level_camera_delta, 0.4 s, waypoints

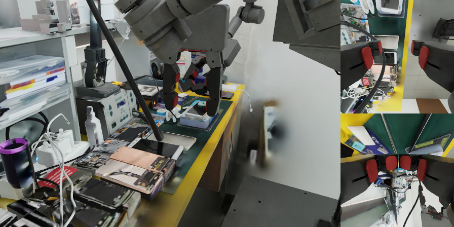R 88 386 1129, -53 69 -48, 67 -1 -75, 1. L 65 306 763, 1 100 0, 92 -1 -40, 106. Camera 438, 0 39 92, 100 0 0

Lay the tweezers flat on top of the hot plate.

R500501511500505503499 L503500501500500500499
